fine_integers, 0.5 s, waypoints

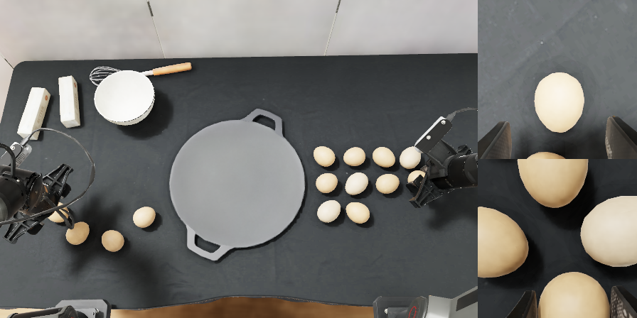R 293 -376 32, 23 19 -95, 69 -73 2, 41. L 227 383 79, 13 22 -97, 85 -52 0, 56. Camera -2 -8 866, 38 2 -92, -1 -100 -2
29281,-37629,3201,-28019,-11176,-4383,4093,22687,38279,7891,-26103,-14649,-3437,5625

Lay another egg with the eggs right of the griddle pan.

28838,-37359,2788,-27940,-11001,-4197,3514,22636,38235,7907,-26096,-14631,-3404,5674
